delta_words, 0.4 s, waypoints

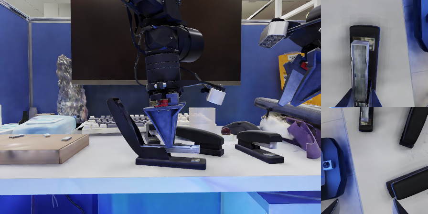R 212 1 345, -56 82 10, 19 2 98, 55. L 15 72 371, 10 99 4, -20 6 -98, 19. Camera 117, 0 4 100, 100 0 0

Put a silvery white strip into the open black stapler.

R right 0 open 1 L up 8 away 6 tipaway 1 tipleft 1 close 1
